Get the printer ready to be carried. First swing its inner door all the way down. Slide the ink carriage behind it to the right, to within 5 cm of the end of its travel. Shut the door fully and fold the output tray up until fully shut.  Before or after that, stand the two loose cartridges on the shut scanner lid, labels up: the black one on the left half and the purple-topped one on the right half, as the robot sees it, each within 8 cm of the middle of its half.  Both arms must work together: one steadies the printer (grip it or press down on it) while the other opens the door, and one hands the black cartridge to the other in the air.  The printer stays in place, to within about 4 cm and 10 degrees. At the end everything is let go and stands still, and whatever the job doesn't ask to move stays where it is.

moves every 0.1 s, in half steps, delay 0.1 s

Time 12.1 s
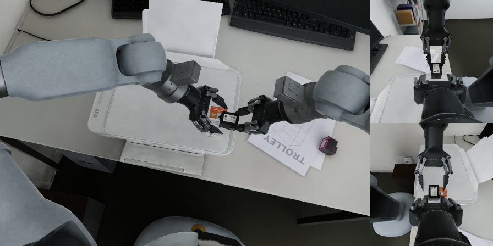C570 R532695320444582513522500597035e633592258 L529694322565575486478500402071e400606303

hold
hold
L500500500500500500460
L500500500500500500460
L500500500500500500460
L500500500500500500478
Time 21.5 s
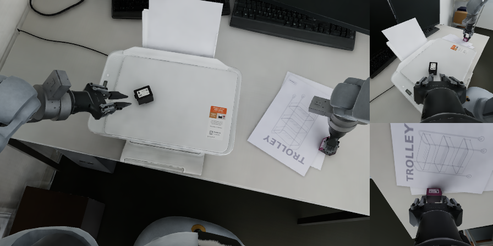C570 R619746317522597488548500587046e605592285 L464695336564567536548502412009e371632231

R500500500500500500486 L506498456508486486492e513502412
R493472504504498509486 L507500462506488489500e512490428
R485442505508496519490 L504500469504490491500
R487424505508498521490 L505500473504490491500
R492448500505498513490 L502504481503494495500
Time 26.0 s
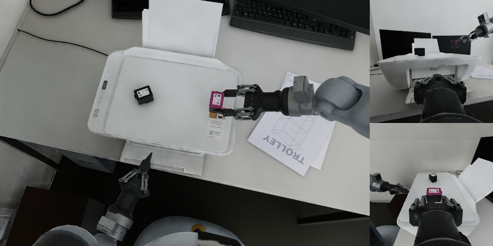C570 R519697335410541516518500598046e630609269 L478724309540506591591500460000e414663175

R479526508501500506490 L509522506e492526524
R483530507 L513524504504500499500
R485524505 L511518502
R489518504 L507518503502500498500
R491514504 L505512503e489512518
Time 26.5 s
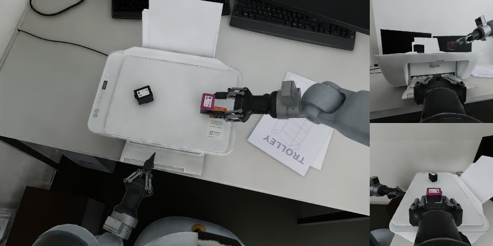C570 R515703336409539517518501598046e628616272 L479727311539502592592500460000e415668178

R491512504 L506512501e487510519
R491510504502500502490 L506508501502500500500
R493508504e498520502 L506508501
R494510503 L507510503
R495506505 L506508501502500500500
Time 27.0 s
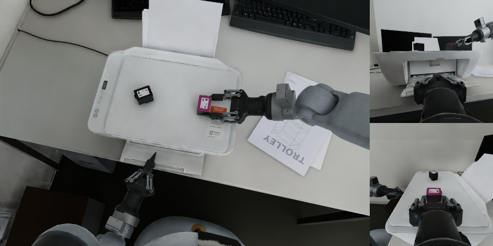C570 R513706336409538517518500598046e627618274 L480729311539501592592500461000e414670180

R497504505 L506506499e492506512
R498504502 L504504499e488502511
L506502499
L504500499
L504500499
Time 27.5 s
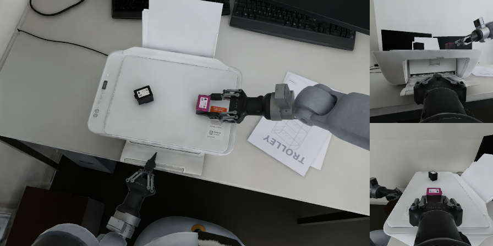C570 R513706337409537517518500598046e627619274 L480730311539500592592500461000e413671181

hold
hold
hold
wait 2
R502502500500500502523
R502502500500500502523
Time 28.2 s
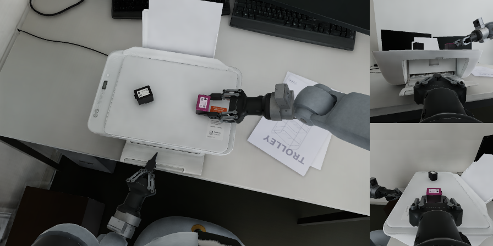C570 R513706337409537517518500598048e627620274 L481730311539500592592500461000e413671181

R500500500498500500519
R500496500500500500506
R500496502
R500498500
R500500498
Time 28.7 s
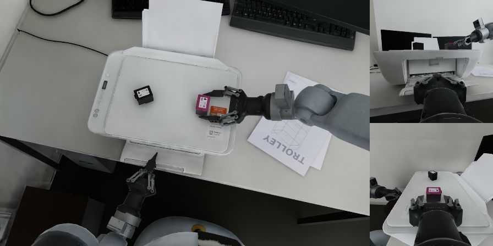C570 R513707337409537517518500598068e628618273 L481730311539500592592500461000e414672182

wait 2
R527488495498500490500 L509490527500496500500
R555476489496500480500 L519478553500492500500
R564464494498500478500 L523462565502492498500
R561476490497500474500 L523466565
R561490488494500471500e520456466 L519472566
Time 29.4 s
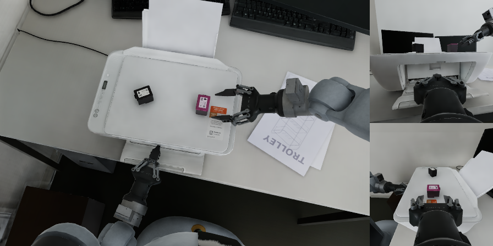C570 R525703335416552516519500598068e631610268 L484726322535501594594500465000e416677185

R537494493496498480500e514478477 L513480544e483522538
R532498496498500480500 L508486531e478514535
R537508493497500472500 L509496527
R528502497498500480500 L506494521
R512514498498498488500 L504498511
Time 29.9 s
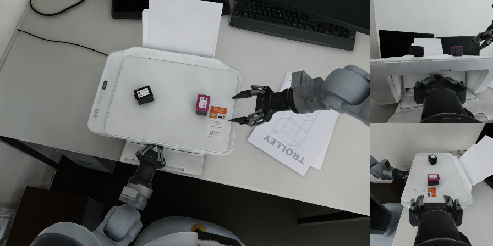C570 R535704333428568514519500598068e632602265 L487723332535500594594500465000e415682191

R505526495498498492500 L503502506
R504528499499500494500e497512507 L501502506
R504524501499500494500e501514504 L501502504e488500513
R502516502 Le486500513
R503510504500500498500 L500502502
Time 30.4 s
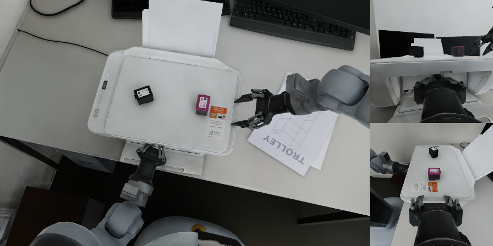C570 R536709332432572512518500598068e632603266 L487723333535500594594500465000e414682193

R503512504500502498500
R503512504501500496500 L500502502
R502514500 L501500504
R502514500
R502514498
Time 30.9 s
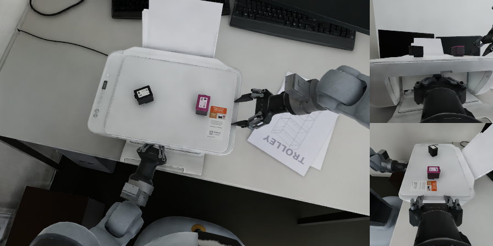C570 R536710333433573513518499598069e631603266 L487723333535500594594500465000e414683194

R502514498
R502514498
R502514498
R502512498
R502512498
R502514498
R502514498
R502512498 L500508502
R502512498 L500516502
R502514498 L498520498
R502514498 L497522494
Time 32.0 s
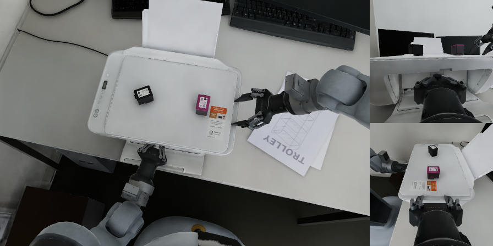C570 R536710333433573513518499598070e631603266 L487724333535499594594500465000e414683194

R502512498 L496530489
R502512498 L494536481
R502514498 L493542477
R502514498 L493544477494500503500
R502512498 L494544479493500504500
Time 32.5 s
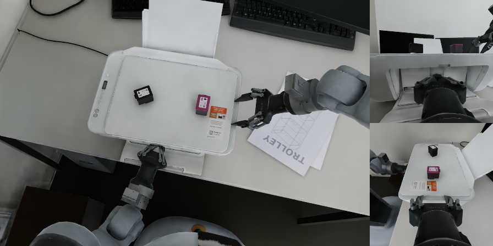C570 R536710333433573513518499598070e631603266 L487727330535497593593500464000e415683193

R502512498 L492544479491500504500
R502514498 L482536463491498504500
R502514498 L474526450493496504500
R502512498 L464484454498492502500
R502512498 L459448467504488499500
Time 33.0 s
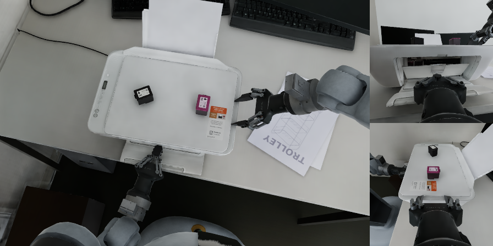C570 R536710333433573513518499598070e631603266 L482732321533502594594500467000e414679189

R502514498 L464438493504486499500
R502514498 L470446514502488500500
R502512498 L481464536500490500500e494504509
R502512498 L488486545498492500500e494518524
R502514498 L500510531492498502500
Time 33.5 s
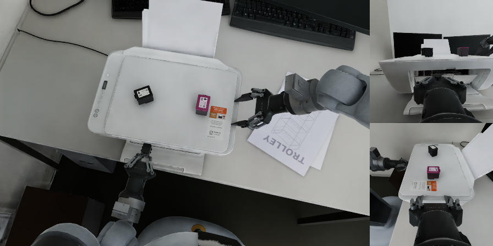C570 R536710333433573513518499598070e631603266 L476722325523502597597500477000e413674184

R502514498 L502530512484500503500
R502512498 L502540500482500503500
R502512498 L502534498484500503500
R502514498 L501532496486500503500
R502514498 L502518498492500502500
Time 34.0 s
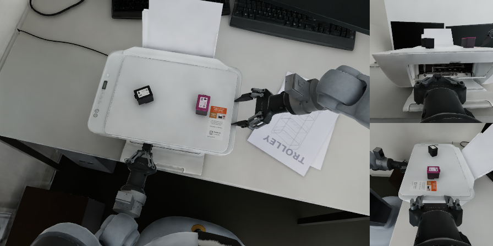C570 R536710333433573513518499598070e631603266 L475731326522517596597500477000e412676187

R502512498 L502516498494500501500
R502512498 L502516500492502502500
R502514498 L502516500492502502500e489498508
R502514498 L500510500494500501500
R502512498 L500508500494500501500
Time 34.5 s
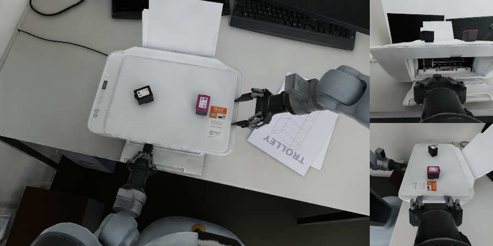C570 R536710333433573513518499598070e631603266 L476736326523523595597500477000e411676188

R502512498 L502510500
R502514498 L502510500496500501500
R502514498 L500510500
R502512498 L500506498
R502512498 L500506498
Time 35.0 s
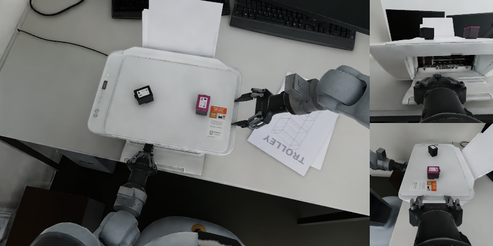C570 R536710333433573513518499598070e631603266 L476737326522525594597500477000e411676189

R502514498 L500506498
R502514498 L500506498
R502512498 L500506498
R502512498 L500506498
R502514498 L500504498
R502514498 L500504498
R502512498 L478476512514498497500
R502512498 L457448529529496494500
R502514498 L450446546532492496500
R502514498 L460458555526490497500
R502512498 L469464551522490496500
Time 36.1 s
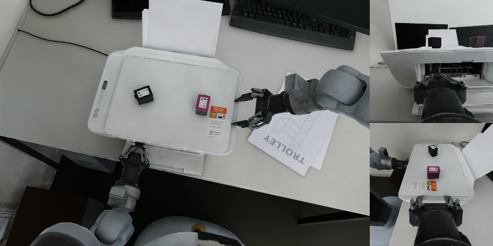C570 R536710333433573513518499598070e631603266 L468729334519507598598500481000e411678191

R502512498 L485476546514494497500
R502514498 L498484543508498498500
R502514498 L503486536
R502512498 L503492526
R502512498 L511494512
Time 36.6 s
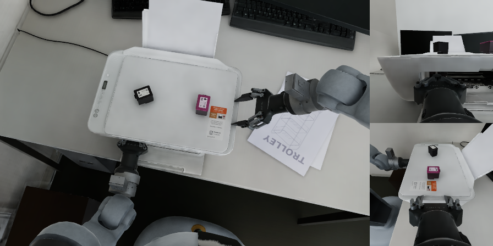C570 R536710333433573513518499598070e631603266 L467726342516501599599500484000e414684195

R502514498 L519492502
R502514498 L546492493502506500500
R502512498 L569492488502512500500
R502512498 L563490490502512500500
R502514498 L565490489502518500500
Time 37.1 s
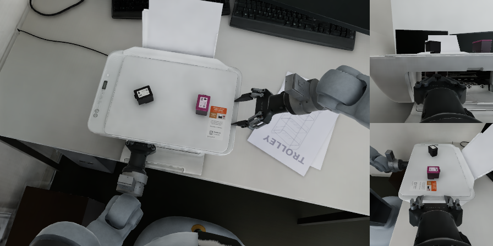C570 R536710333433573513518499598070e631603266 L477727341521501598598500479000e416686197

R502514498 L573490490502526500500
R502512498 L564490492502524500500
R502512498 L561490490502524500500
R502514498 L571492488502528500500
R502514498 L563492490502522500500
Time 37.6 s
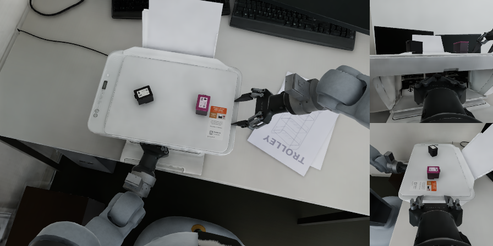C570 R536710333433573513518499598070e631603266 L493726338542501591591500458000e412687202

R502512498 L561492490502522500500
R502512498 L571492486502528500500
R502514498 L559492488502524500500
R502514498 L561492490502522500500
R502512498 L571492488502526500500e504514532
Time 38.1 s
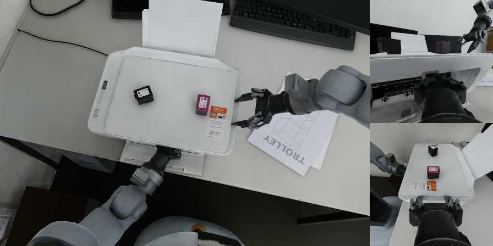C570 R536710333433573513518499598070e631603266 L508726335559501581581500441000e409688209

R502512498 L561492490502524500500
R502514498 L540492494502516500500
R502514498 L532492496502512500500
R502512498 L520492496502506498500
R502512498 L508492498
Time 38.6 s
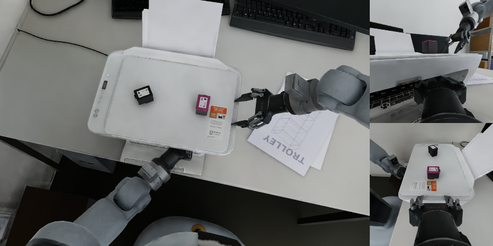C570 R536710333433573513518499598070e631603266 L518726333570501572572500430000e409690213

R502514498 L486496482502496500500
R502514498 L473498467502492500500
R502512498 L455506458496488503500
R502512498 L446506462495484505500
R502514498 L444504464493482507500e495462434
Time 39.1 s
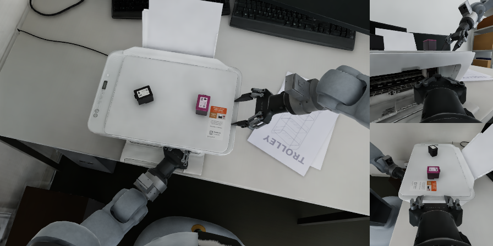C570 R536710333433573513518499598070e631603266 L510729326563505577577500437000e408686206

R502514498 L462500475497488505500e502474449
R502512498 L470496481496490503500
R502512498 L466498484495490505500
R502514498 L472498481493492505500
R502514498 L484492493
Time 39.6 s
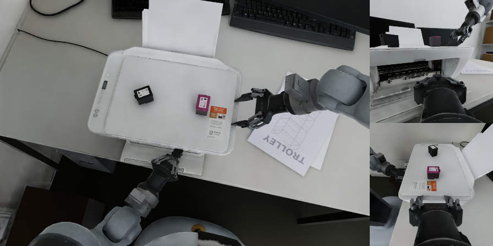C570 R536710333433573513518499598070e631603266 L501732319555514582583499444000e407679196

R502512498 L487490496498498502500
R502512498 L485494495498496502500
R502514498 L484494493498496502500
R502514498 L487494494498498502500
R502512498 L487492496498498502500
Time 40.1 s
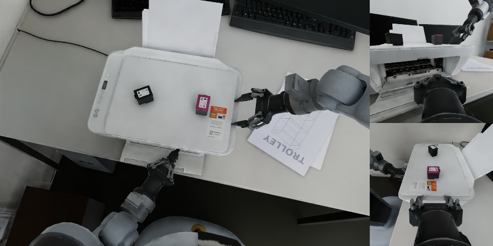C570 R536710333433573513518499598070e631603266 L498733317553518583584500446000e405675193

R502512498 L487494496498496502500
R502514498 L489494496
R502514498 L492492500
R502512498 L494490503
R502512498 L497490505
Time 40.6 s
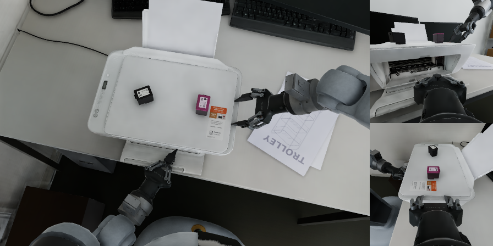C570 R536710333433573513518499598070e631603266 L496734316551520583585500448000e404673192

R502514498 L498490502
R501514496 L498490502
R502512498 L500492502
R502512498 L500496502
R502514498
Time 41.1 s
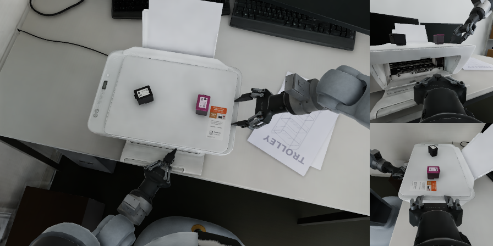C570 R536710333433573513518499598070e631603266 L496733316551519584585500448000e404673191

R502514498
R502512498
R502512498
R502514498 L476508494493490504500
R502514498 L451514489485482509500
R502512498 L452522493483480507500
R502512498 L460524504487478505500
R502514498 L478522512493486504500
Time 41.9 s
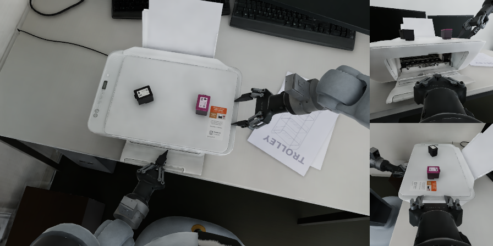C570 R536710333433573513518499598070e631603266 L486737315538529588592500460000e406671188

R502514498 L493516516496494501500
R502512498 L501508526
R502512498 L504504532
R502514498 L503486528509500496500
R502514498 L504470520519500492500
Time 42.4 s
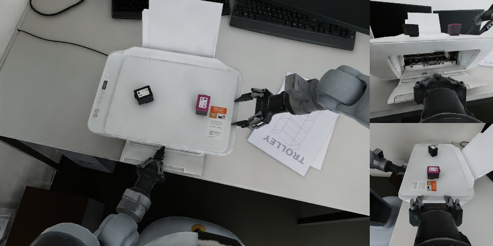C570 R536710333433573513518499598070e631603266 L486737321536528589593500463000e409675188

R502512498 L503462516525500491500e520512496
R502512498 L504454520528500488500e522518500
R502514498 L503456528526498489500
R502514498 L505462536523498491500
R502512498 L506474531513500495500
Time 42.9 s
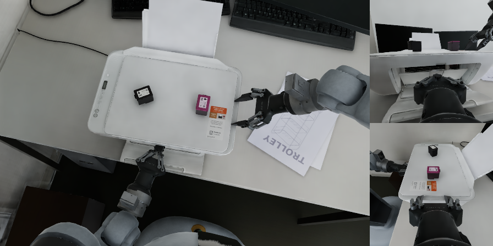C570 R536710333433573513518499598070e631603266 L487726327537503593593500463000e413679190

R502512498 L504488522
R502514498 L503494516502500500500
R502514498 L503494516
R502512498 L502498510
R502512498 L502500508
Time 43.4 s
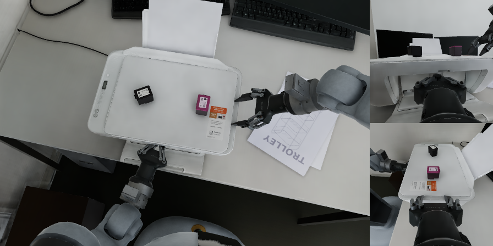C570 R536710333433573513518499598070e631603266 L488723331537500593593500463000e414682193

R502514498 L502500512
R502514498 L503500516e493508518
R502512498 L502500512e493506516
R501512496 L501502506
R501514496 L499500506
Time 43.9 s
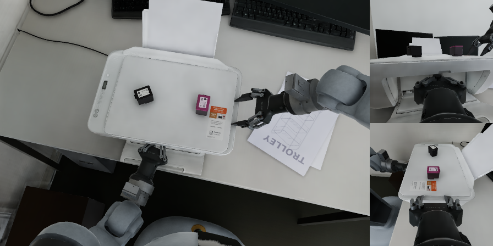C570 R536710333433573513518499598070e631603266 L488723333537501593593500463000e413682193

R502514498 L499500506
R502512498 L499500506
R502512498 L499500506
R501514496 L499498506
R501514496 L499498506
R502512498 L499500506
R502512498 L489502478
R502514498 L480506451498496500500
R502514498 L476512429
R501512496 L489506455
R501512496 L488510458494498501500
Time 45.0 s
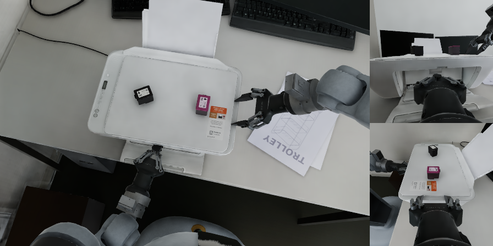C570 R536710333433573513518499598070e631603266 L485725323535502594594500465000e412676187

R502514498 L481512445492496502500
R502514498 L476518429490496502500
R502512498 L483512452494498501500
R502512498 L481516455493498504500
R501514496 L477520445491496504500
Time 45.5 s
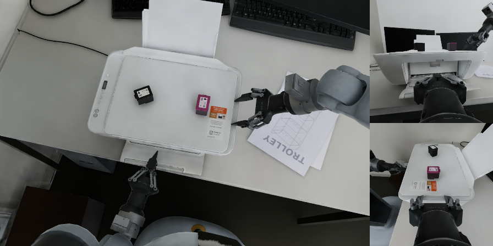C570 R536710333433573513518499598070e631603266 L480728310533508594594500467000e410667180

R501514496 L474528432487496505500
R502512498 L486516460492498502500
R502512498 L488528470490498502500
R502514498 L483548467487496505500
R501514496 L484546469487496505500
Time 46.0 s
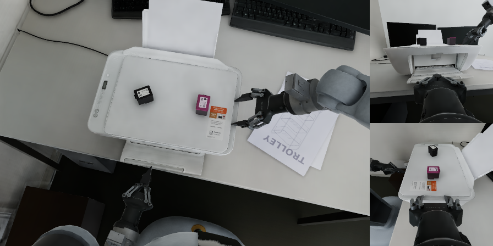C570 R536710333433573513518499598070e631603266 L475735299530518594595501470000e410661176

R501512496 L495542493492498502500
R502512498 L499544515498498498500
R502514498 L505536534
R502514498 L511520545
R502512498 L511490537504498499500
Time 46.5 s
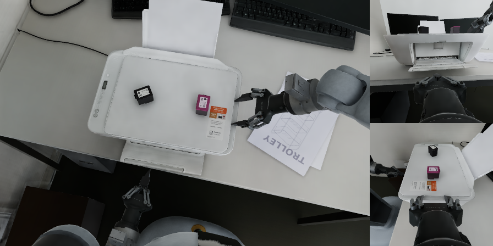C570 R536710333433573513518499598070e631603266 L475743304528521594596500471000e411665178

R501512496 L507470523508498498500
R501514496 L505448517509500496500e487496507
R502514498 L504430522513500495500e483492505
R502512498 L508428529515500495500
R501512496 L511434537515500495500
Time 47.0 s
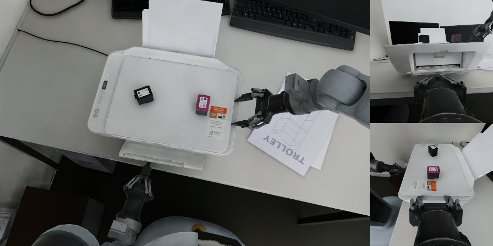C570 R536710333433573513518499598070e631603266 L476732309528512595596500472000e410667180

R501514496 L508450539511500496500
R502514498 L507462537509500496500
R502512498 L505480527
R502512498 L504490520
R501514496 L503496516
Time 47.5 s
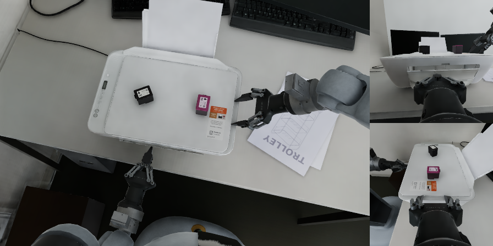C570 R536710333433573513518499598070e631603266 L477725316528505596596500472000e410669182

R501514496 L502498510
R502512498 L501496506
R502512498 L501496504
R502514498 L501496504
R501514496 L501496504
R501512496 L501496504
R502512498 L501496504
R502514498 L501496504
R511490496497502496532 L489490478500500500540
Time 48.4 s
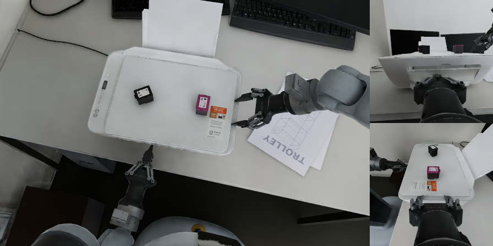C570 R536710333433573513518499598070e632602266 L477725317528506596596500472000e410668182

R519472492497500496532 L479484455500500500540
R517456495500500500524 L477486443500500500540
R513468502502502500507 L487492464500500500540
R516456497 L489462474498500500540
R523436493e523488459 L487426474500500500540
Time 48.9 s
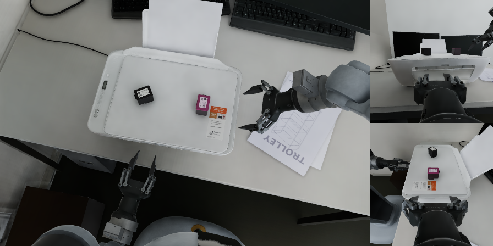C570 R540703331434574512518500598102e634599262 L473720308528505596596500472065e408661177

R518452500e520496468 L492444481500500500537
R503480504 L499480494500500500524e504482487
L500500500500500502512e509498492
hold
L500504498
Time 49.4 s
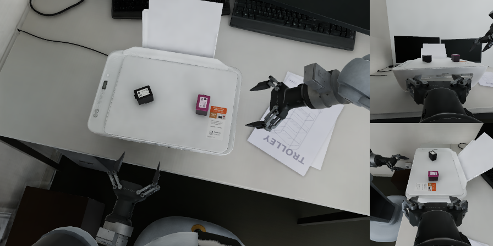C570 R543698331434574513519500598102e636598257 L472712306528505596596500472102e406654174

L500504498
L500504498
hold
hold
hold
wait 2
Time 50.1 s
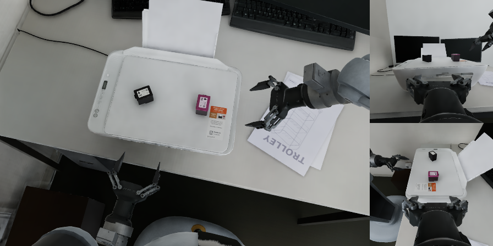C570 R542697331434574513519500598102e636598257 L472713306528505596596500472102e407654174

hold
hold
hold
hold
hold
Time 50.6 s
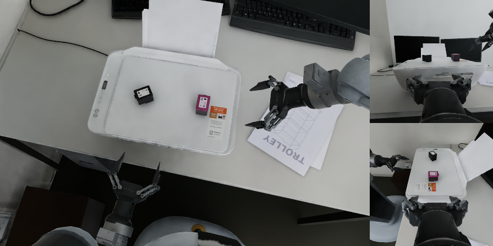C570 R542697331434574513519500598102e636598257 L472713306528505596596500472102e407654174

hold
hold
hold
hold
hold
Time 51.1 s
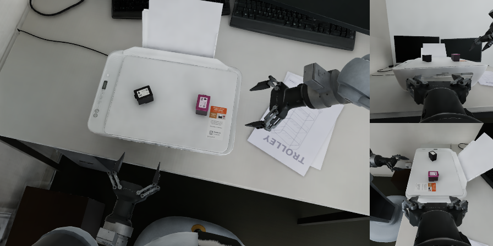C570 R542697331434574513519500598102e636598257 L472713306528505596596500472102e407654174

done
